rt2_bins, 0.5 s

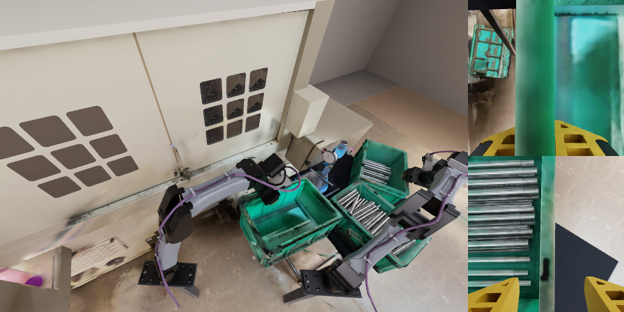R 387 -730 170, 50 -24 -83, -43 -90 0, 45. L 253 -83 192, 13 -44 -89, -89 -45 9, 8. Camera -123 56 858, 66 3 -75, 5 -100 1

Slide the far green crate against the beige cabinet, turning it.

0 128 128 127 128 128 128 130 128 128 128 128 128 128 255
